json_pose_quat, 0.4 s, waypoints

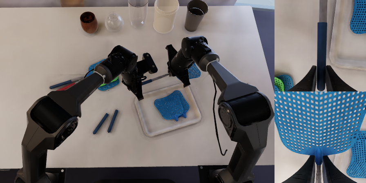R 395 -151 80, 10 15 -98, -92 -37 -15, 9. L 340 -6 81, 5 -14 -99, -93 -37 1, 13. Camera 2 -7 858, 38 -1 -93, -1 -100 0
{"right": {"position": [0.395, -0.151, 0.080], "rotation": [0.090, -0.827, 0.555, 0.000], "gripper": 0.009}, "left": {"position": [0.340, -0.006, 0.081], "rotation": [0.045, 0.824, -0.561, 0.059], "gripper": 0.013}}

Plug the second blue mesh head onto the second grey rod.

{"right": {"position": [0.387, -0.140, 0.082], "rotation": [0.093, -0.828, 0.553, 0.011], "gripper": 0.000}, "left": {"position": [0.344, -0.024, 0.086], "rotation": [0.063, 0.824, -0.557, 0.084], "gripper": 0.000}}
